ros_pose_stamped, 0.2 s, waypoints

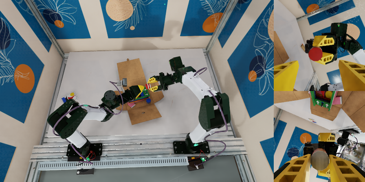R 301 -79 202, -2 89 -45, -92 -20 -35, 28. L 277 -25 203, 46 -89 6, -31 -10 94, 68. Camera -170 -9 956, 50 1 -86, -2 -100 -2
right_pose: {position: {x: 0.3015, y: -0.0787, z: 0.2018}, orientation: {x: -0.716, y: 0.461, z: 0.295, w: 0.433}}
right_gripper: {position: 0.0283}
left_pose: {position: {x: 0.2767, y: -0.0246, z: 0.2030}, orientation: {x: 0.683, y: 0.050, z: 0.286, w: 0.671}}
left_gripper: {position: 0.0682}

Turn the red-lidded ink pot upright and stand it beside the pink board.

right_pose: {position: {x: 0.2970, y: -0.0779, z: 0.2040}, orientation: {x: -0.714, y: 0.464, z: 0.307, w: 0.426}}
right_gripper: {position: 0.0174}
left_pose: {position: {x: 0.2767, y: -0.0246, z: 0.2031}, orientation: {x: 0.683, y: 0.050, z: 0.286, w: 0.671}}
left_gripper: {position: 0.0692}
